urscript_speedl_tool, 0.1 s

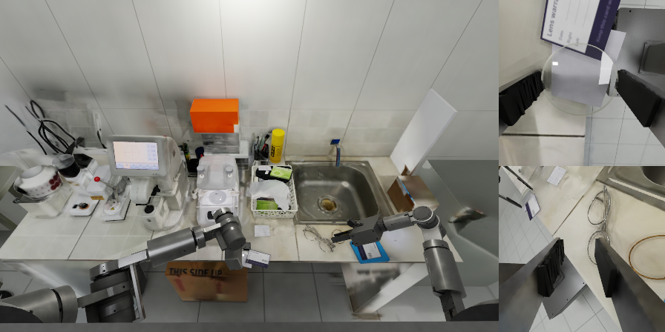R 341 850 444, -70 71 11, 59 49 65, 30. L -33 922 401, 15 99 0, 3 0 -100, 72. Base. Camera 937, 0 71 70, 100 0 0

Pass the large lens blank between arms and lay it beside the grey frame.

speedl(in_tool([0.030, -0.086, 0.046, -0.51, 0.40, -0.18]), a=5) # right
rq_move(149) # right
speedl(in_tool([0.007, -0.008, -0.033, 0.00, 0.00, 0.00]), a=5) # left
rq_move(72) # left
set_base([0.000, 0.000, 0.00])
